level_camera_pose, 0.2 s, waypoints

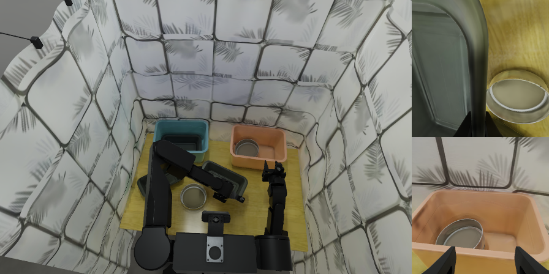R 342 1089 568, 1 19 98, 100 1 -1, 50. L 98 1180 456, -3 94 33, -45 28 -85, 9. Camera 1378, 1 83 55, 100 -2 0
R586772392501519598600501499050 L524795364497594533455528415009

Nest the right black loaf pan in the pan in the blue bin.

R585772392501519598600501499050 L518788376494594534464530412000
